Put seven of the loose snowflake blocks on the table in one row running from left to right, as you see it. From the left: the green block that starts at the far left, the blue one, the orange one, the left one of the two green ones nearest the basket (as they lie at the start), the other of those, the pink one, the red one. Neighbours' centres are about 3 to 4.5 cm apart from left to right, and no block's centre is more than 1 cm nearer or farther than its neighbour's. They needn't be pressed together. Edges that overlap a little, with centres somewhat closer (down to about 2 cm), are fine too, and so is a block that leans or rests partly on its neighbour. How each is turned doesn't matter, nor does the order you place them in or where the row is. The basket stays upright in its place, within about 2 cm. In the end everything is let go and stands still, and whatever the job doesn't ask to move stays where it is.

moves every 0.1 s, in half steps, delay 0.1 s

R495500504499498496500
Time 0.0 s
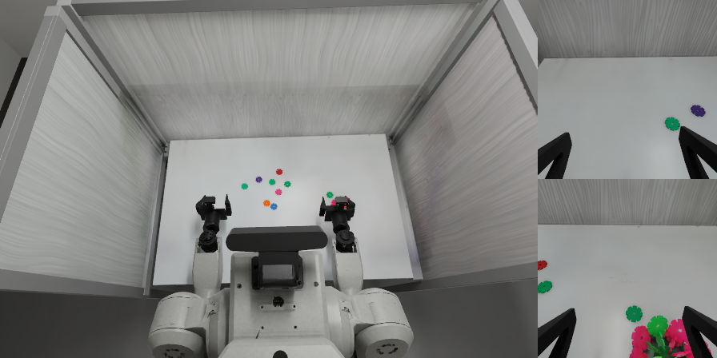C567 R558791355498540592600499502089e554776196 L436787356499534594600498501089e444777197

R495504504499498491500
R484506512496492481500
R480508517494488472500
R469512525487482462489
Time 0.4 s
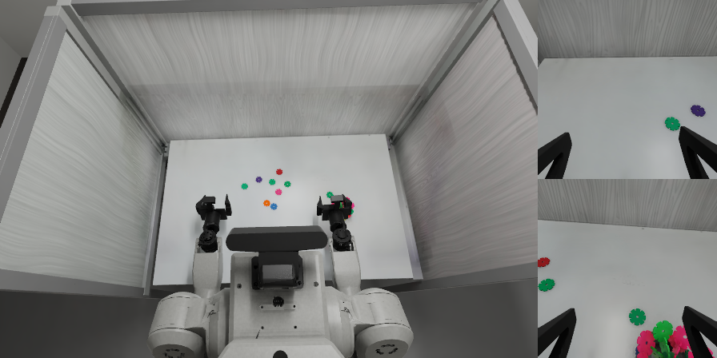C567 R554790356498541591599492506089e557777199 L436787356499534594600498501089e444777197

R465518530480480455489
R455520540474472450486
R455520547471468447492
R451524552465460441489
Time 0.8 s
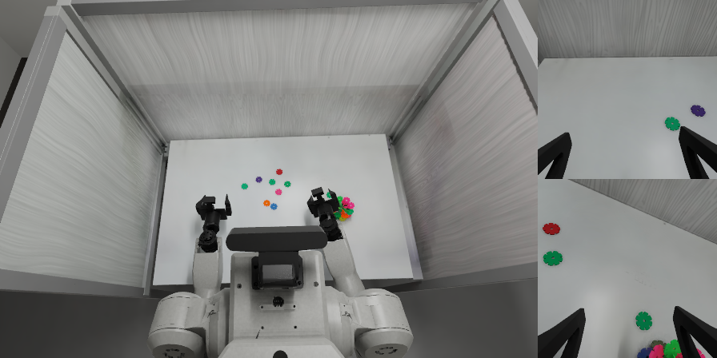C567 R543795361496555584591467526071e569780211 L436787356499534594600498501089e444777197

R448528557459452436493e476532638
R439534562452446436491e474526662
R424542562439436433495e500512702
R416554561428424431495e535492743
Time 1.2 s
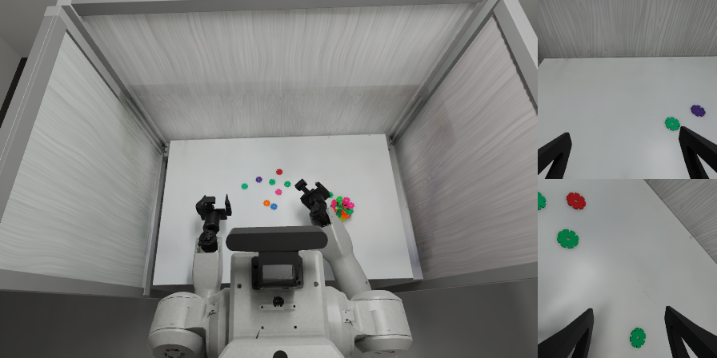C567 R534799368494569572569451553058e575783230 L436787356499534594600498501089e444777197

R426550571424414426500e543472775
R438550572420406427500e535460783
R446556571414400426500e519446790
R459556567412398430500e509436782
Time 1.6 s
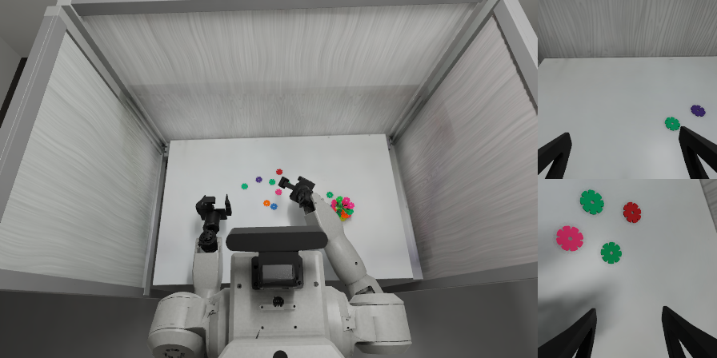C567 R520804373487583554543455579055e576783250 L436787356499534594600498501089e444777197

R466556559410398434500e500424776
R484550553414406439500e498420756
R501542549419412445500e496416737
R517532544429428453500e501418706
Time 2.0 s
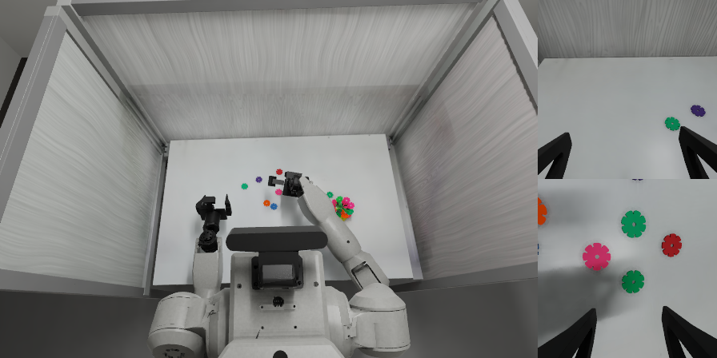C567 R511811377485594531511470595055e576780270 L436787356499534594600498501089e444777197

R528522539441444459500e506422676
R535510534454458467500e506436639
R536502529467472475500e507450601
R533496525480484482500e507466564
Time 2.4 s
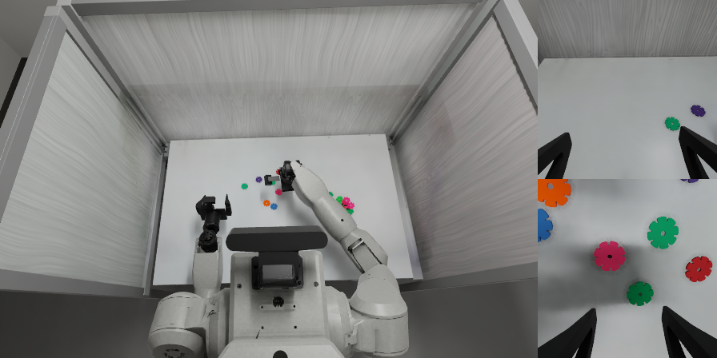C567 R510815379494600506485493599055e576773287 L436787356499534594600498501089e444777197

R522494521494496492500
R512502506
R506510495
R505508494
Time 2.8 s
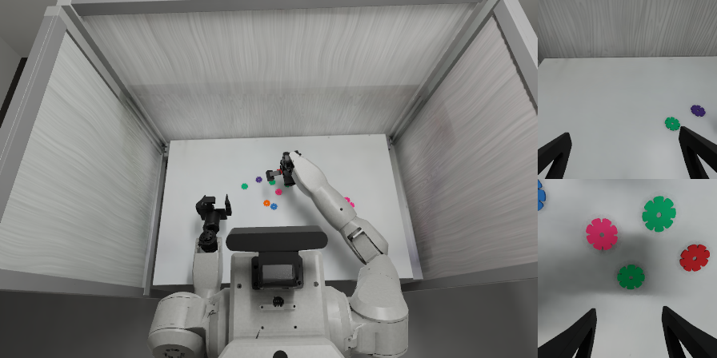C567 R513813383500600501480499598055e576769295 L436787356499534594600498501089e444777197

R506508495
R505506496
R503504498
R503502500
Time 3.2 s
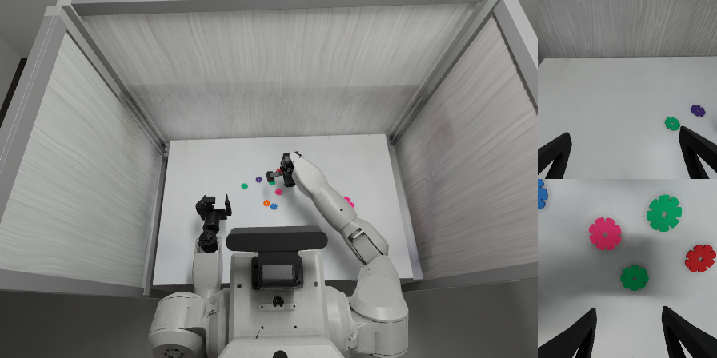C567 R513814383500600500480500598055e576769295 L436787356499534594600498501089e444777197

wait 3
R497504502
R495510504
R492520506
R490528507e509488516
R488532504e511486519
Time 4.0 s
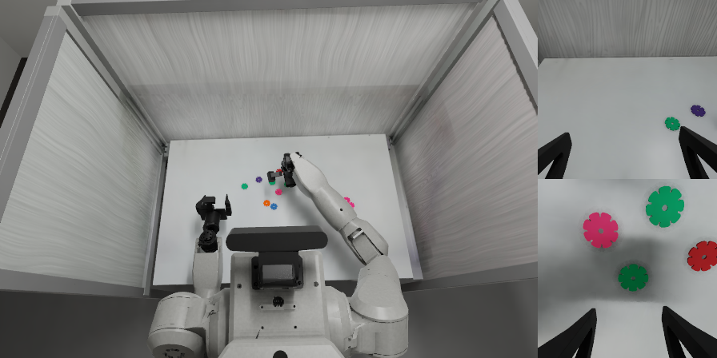C567 R513817383500600500480500598055e576769295 L436787356499534594600498501089e444777197

R497528507
R510516517
R507514510
R501510504e513490511
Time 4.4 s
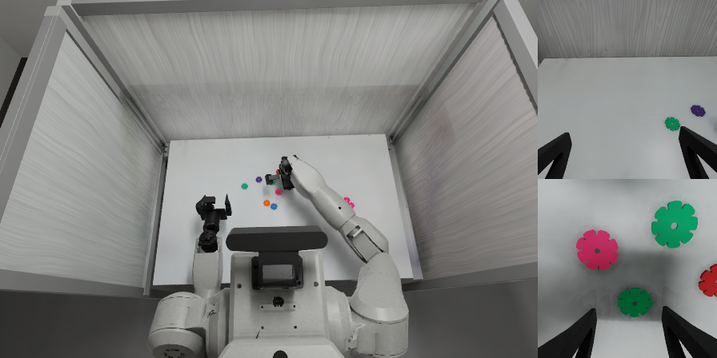C567 R512823383500600499480501598054e577768296 L436787356499534594600498501089e444777197

R500510503e515486514
R504502505
R507494513
R504494509
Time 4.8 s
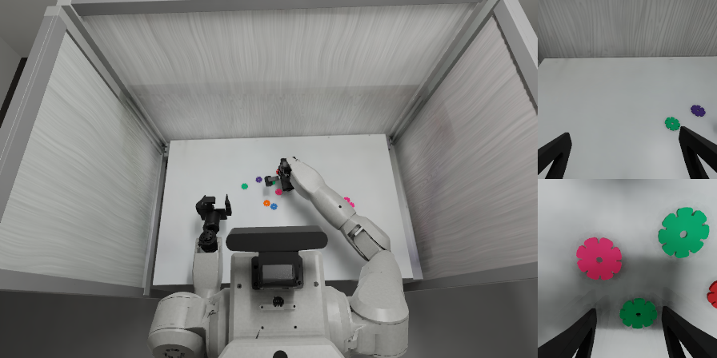C567 R511825382500600499479501598054e578767297 L436787356499534594600498501089e444777197

R501496504
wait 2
R501502504
R499506506
R500510503
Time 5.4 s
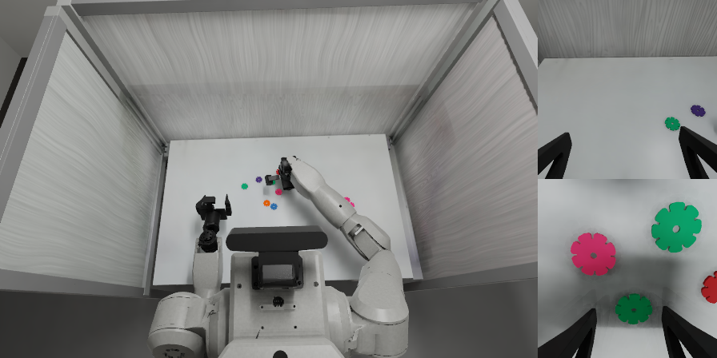C567 R512825383500600500480500598054e578767298 L436787356499534594600498501089e444777197

R498512501
R496514498e509492509
R495516496e510490510
R496512498500500500474
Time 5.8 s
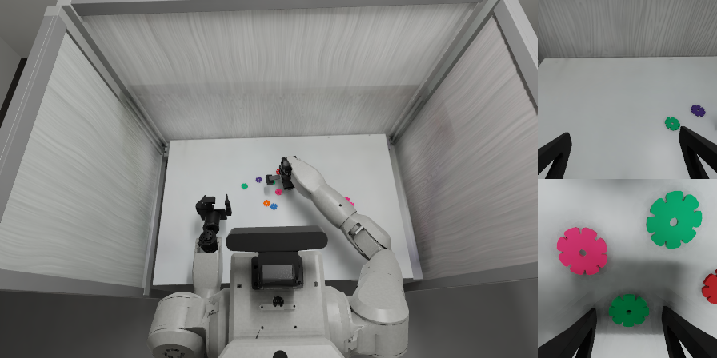C567 R512827385500600500480500598054e578766299 L436787356499534594600498501089e444777197

R503512498500500500474
R500512500502500499480
R500514497503500500493
R498498497501500502494e515490507
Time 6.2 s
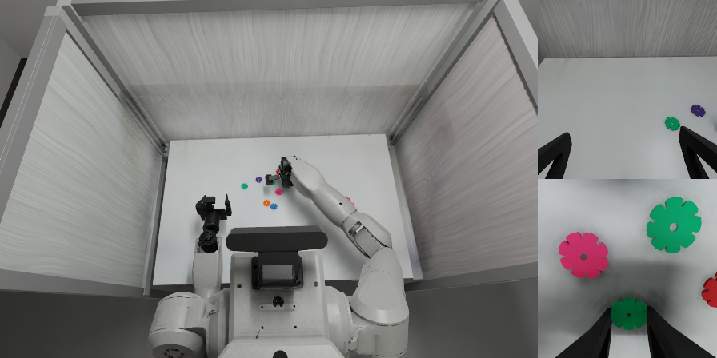C567 R512827384500600499480501598029e579765300 L436787356499534594600498501089e444777197

R499482498502500499494e522484514
R502470496500498500504
R500460500
R498472501
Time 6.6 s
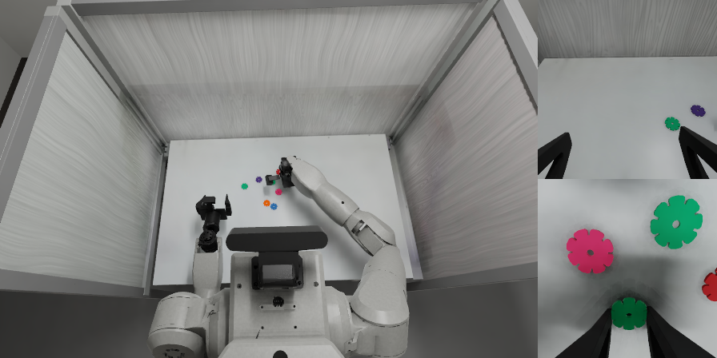C567 R512824383500600500480500598029e582763301 L436787356499534594600498501089e444777197

R501488502e509490509
hold
hold
hold
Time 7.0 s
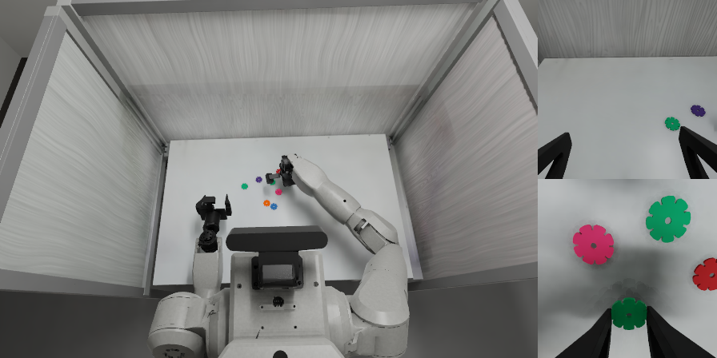C567 R512821384500600500480500598029e584762302 L436787356499534594600498501089e444777197

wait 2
R500498480
R501496460
R505500422
R512508390
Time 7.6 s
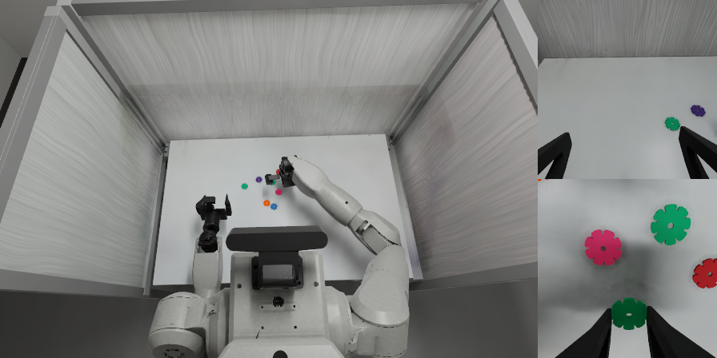C567 R511819380499600502480498598029e587762300 L436787356499534594600498501089e444777197

R514516383e560504447
R514520396e554502451
R512520435
R507516468
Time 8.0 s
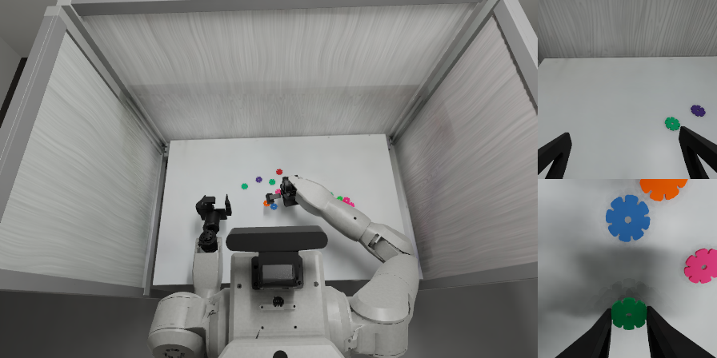C567 R513822359500600500479500598029e596763291 L436787356499534594600498501089e444777197

R502520486
R501522494
R500520497
R499520496
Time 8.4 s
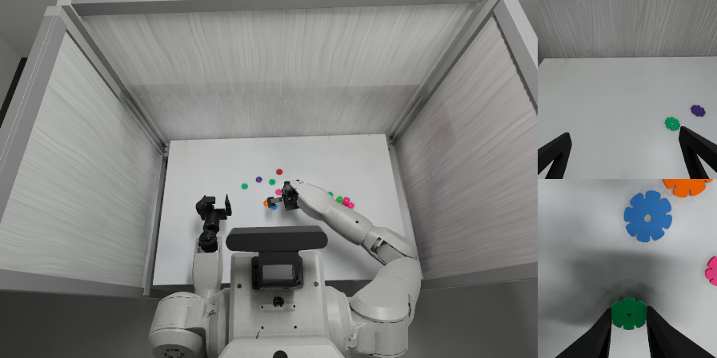C567 R514824357500600501480499598029e598764288 L436787356499534594600498501089e444777197

R498512497
R498506497
R498504497
R498504497
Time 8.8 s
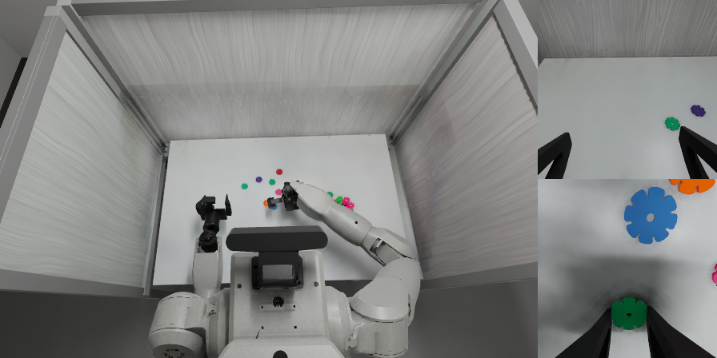C567 R514826357500600500480500598029e597765288 L436787356499534594600498501089e444777197

R498504497
R498504497
R498502497
R499502498
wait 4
R500500500500500500518
R500502500500500500518
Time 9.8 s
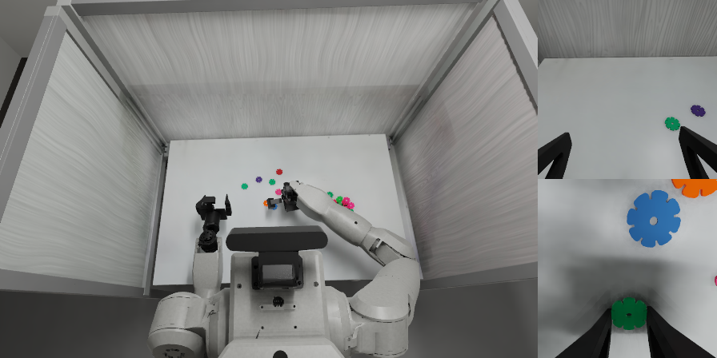C567 R514826357500600500480500598031e597765288 L436787356499534594600498501089e444777197

R500492500500500500513
R499482498
R474466504500504500500
R451454511502506499500
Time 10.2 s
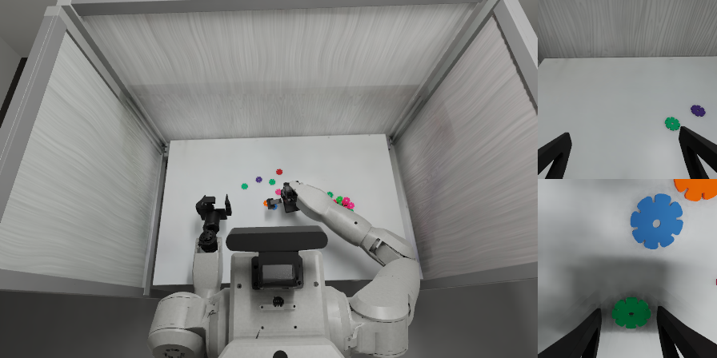C567 R513825356500600499480501598046e596765288 L436787356499534594600498501089e444777197

R415456522503506500500
R389466521502508503500
R392488519501508502500
R409504514501506502500
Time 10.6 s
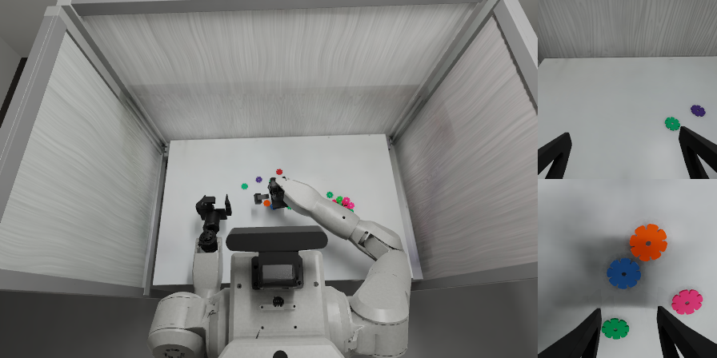C567 R498819359500600500486500599046e586765295 L436787356499534594600498501089e444777197

R443512509
R470516507500504500500
R494518505
R501518502e485514483
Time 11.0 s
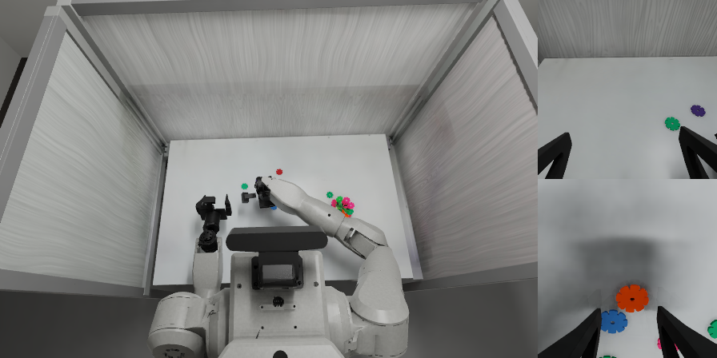C567 R486821360499600500488500599046e576767298 L436787356499534594600498501089e444777197

R502514499e487514482
R499514496
R496506495
hold
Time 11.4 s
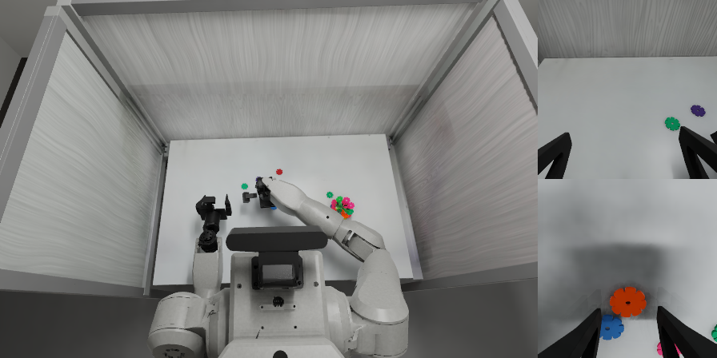C567 R487824361500600500489500599046e574769296 L436787356499534594600498501089e444777197

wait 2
R496504498
R494508495
R494512495
R494516495
R498516497
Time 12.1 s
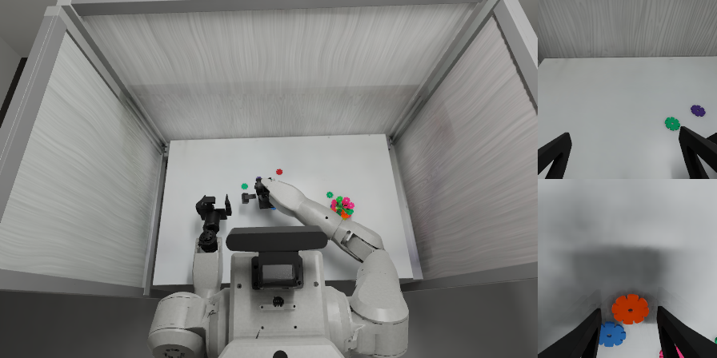C567 R486825360500600500489500599046e573770295 L436787356499534594600498501089e444777197

R500516497e486514481
R500512497500500500482e485516479
R498514494500500500482
R499510498502500499484
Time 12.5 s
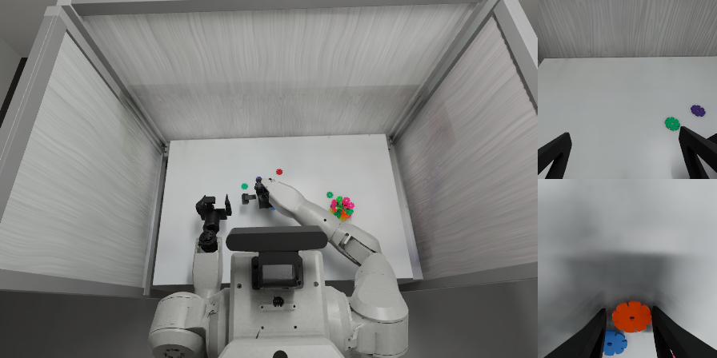C567 R486827360499600499489501599034e571772293 L436787356499534594600498501089e444777197

R502514499503500498492e492510486
R502496499502500499493e495506489
R500484500502500499493
R500470500
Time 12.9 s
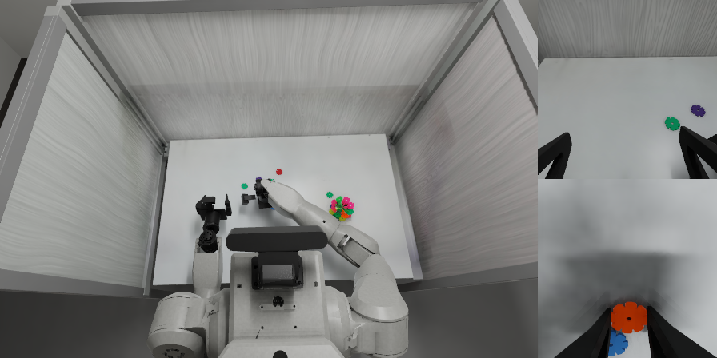C567 R486827359500600499489500599030e570772292 L436787356499534594600498501089e444777197

R501460502
R503470508
R507486510
R505498504
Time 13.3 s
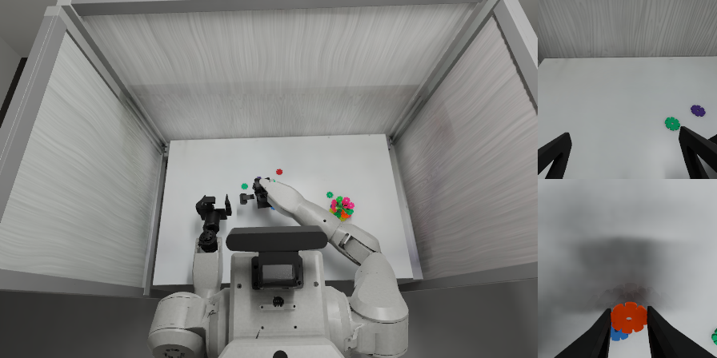C567 R485821359499600499488500599030e571771293 L436787356499534594600498501089e444777197

R507500503
R504500502
R504500502
R504500502
hold
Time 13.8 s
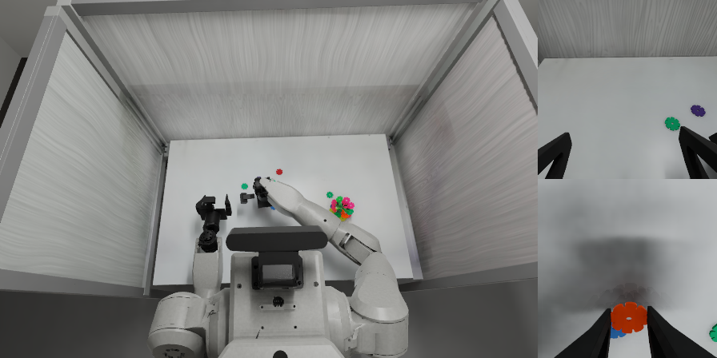C567 R485821359500600500488500599030e571771294 L436787356499534594600498501089e444777197

hold
hold
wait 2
R513498498500496500490
R525496494500492500490
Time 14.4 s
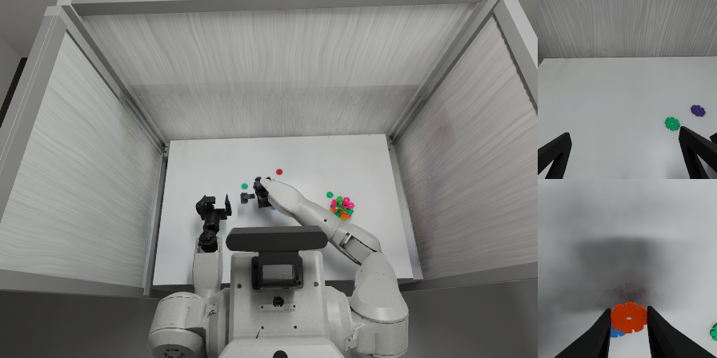C567 R486821359500600500488500599030e572771293 L436787356499534594600498501089e444777197

R552496490500486500490
R568500485500482500490
R573508484499482498490
R568514485499484498490
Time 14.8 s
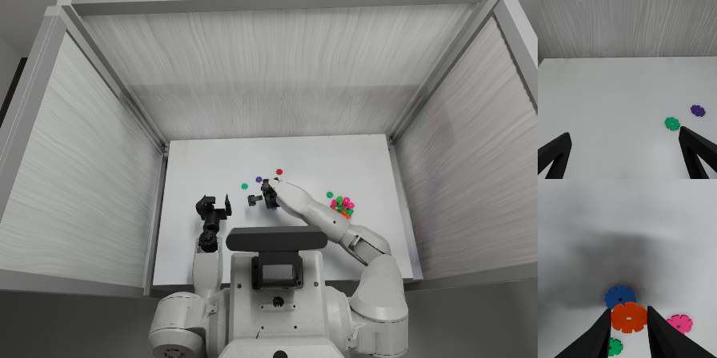C567 R495820358500600501479499598030e580770291 L436787356499534594600498501089e444777197

R543516488498488501490
R523516491498494501490
R508518494e514494502
R498518494e507494507
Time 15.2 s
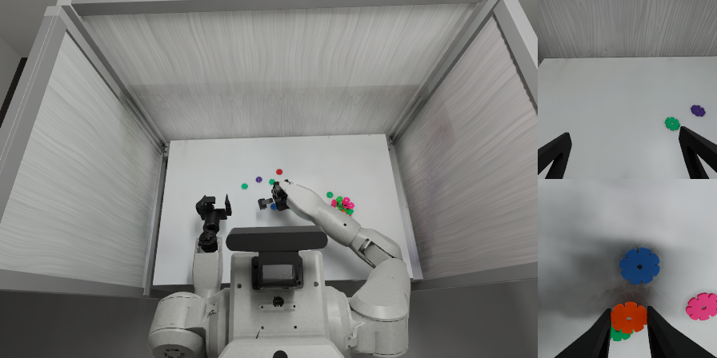C567 R504823356500600501473499596030e588769288 L436787356499534594600498501089e444777197

R498514497
R504512505
R502506503
hold
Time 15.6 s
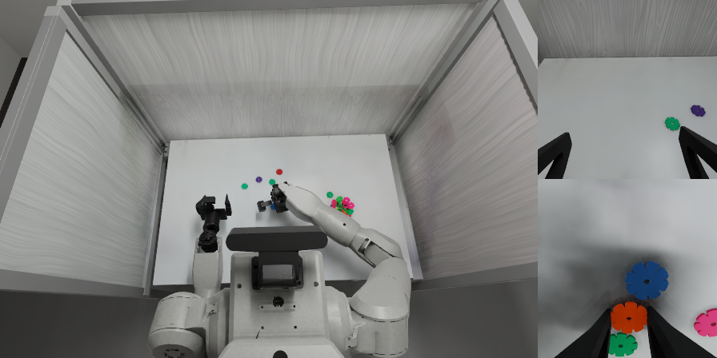C567 R503826355500600500472500596030e588769288 L436787356499534594600498501089e444777197

hold
hold
R498500501500498500517
R498502501500500500517
R498490501500500500518
